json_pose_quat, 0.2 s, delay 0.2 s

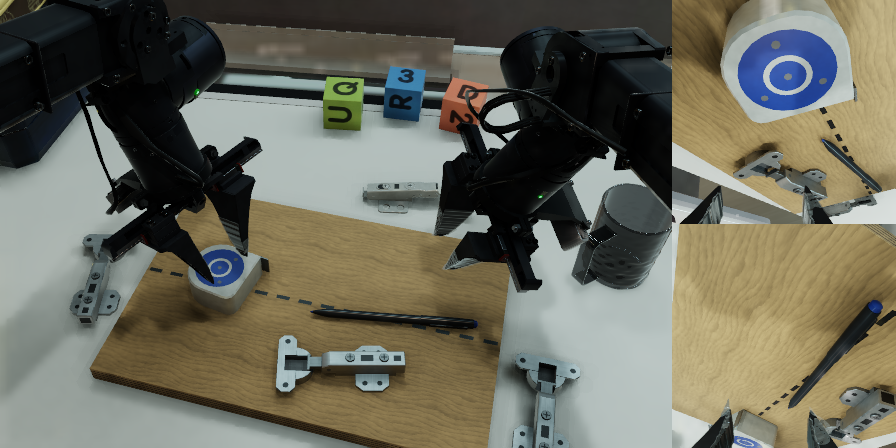R 436 -118 99, 7 42 -91, -92 -31 -22, 35. L 388 95 103, -16 -34 -93, 81 -58 8, 37. Camera -29 -67 613, 68 9 -73, 13 -99 0
{"right": {"position": [0.436, -0.118, 0.099], "rotation": [0.196, -0.806, 0.552, 0.090], "gripper": 0.035}, "left": {"position": [0.388, 0.095, 0.103], "rotation": [0.120, 0.876, 0.442, -0.151], "gripper": 0.037}}

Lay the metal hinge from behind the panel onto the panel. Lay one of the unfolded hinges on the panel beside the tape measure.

{"right": {"position": [0.487, -0.131, 0.092], "rotation": [0.156, -0.935, 0.314, -0.061], "gripper": 0.036}, "left": {"position": [0.333, 0.052, 0.104], "rotation": [0.044, 0.975, 0.215, 0.023], "gripper": 0.036}}
